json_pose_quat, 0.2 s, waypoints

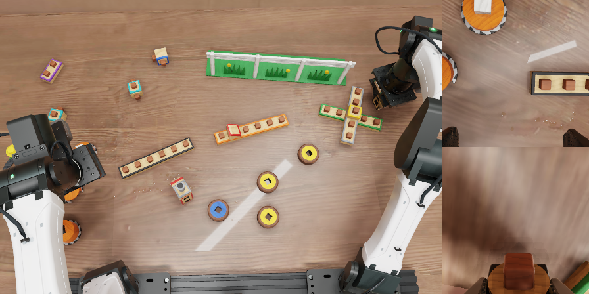R 440 -377 39, 0 0 -100, -96 -27 0, 31. L 240 314 164, 37 2 -93, 39 -91 14, 58. Camera 20 38 903, 33 -1 -94, -2 -100 0
{"right": {"position": [0.440, -0.377, 0.039], "rotation": [0.000, -0.797, 0.604, -0.002], "gripper": 0.031}, "left": {"position": [0.240, 0.314, 0.164], "rotation": [0.031, 0.958, 0.212, 0.188], "gripper": 0.058}}

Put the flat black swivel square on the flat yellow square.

{"right": {"position": [0.439, -0.379, 0.072], "rotation": [0.002, -0.774, 0.634, -0.008], "gripper": 0.000}, "left": {"position": [0.240, 0.314, 0.165], "rotation": [0.032, 0.958, 0.212, 0.188]}}
